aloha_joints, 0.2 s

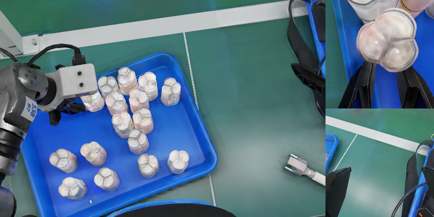R joints -18 -54 -33 -20 32 74 46, 296 -264 181, 72 35 -60, 40 -92 -5, 82. L joints -61 48 -47 27 -2 20 -70, 322 130 25, 2 -41 -91, -100 -6 1, 21. Camera 101 6 707, 27 -4 -96, -14 -99 0
[-1.060, 0.837, -0.828, 0.474, -0.041, 0.347, -1.220, 0.25, -0.306, -0.950, -0.582, -0.346, 0.564, 1.293, 0.804, 1.00]

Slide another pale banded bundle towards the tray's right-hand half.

[-1.093, 0.806, -0.836, 0.499, -0.028, 0.348, -1.219, 0.24, -0.306, -0.950, -0.582, -0.346, 0.564, 1.293, 0.804, 1.00]
